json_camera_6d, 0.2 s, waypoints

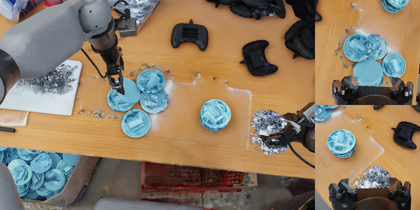R 320 61 1088, -29 -8 95, 77 -61 19, 87. L -101 -70 1123, 18 49 85, 7 86 -51, 87. Camera 1142, 0 -31 -95
{"right": {"position": [0.320, 0.061, 1.088], "rotation": [-0.569, -0.787, -0.237, 0.769, -0.612, 0.186], "gripper": 0.087}, "left": {"position": [-0.101, -0.070, 1.123], "rotation": [0.982, -0.148, -0.121, 0.068, 0.860, -0.505], "gripper": 0.087}}

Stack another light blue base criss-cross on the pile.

{"right": {"position": [0.320, 0.060, 1.088], "rotation": [-0.570, -0.787, -0.236, 0.769, -0.612, 0.185], "gripper": 0.088}, "left": {"position": [-0.109, -0.074, 1.122], "rotation": [0.979, -0.167, -0.119, 0.085, 0.857, -0.508], "gripper": 0.088}}
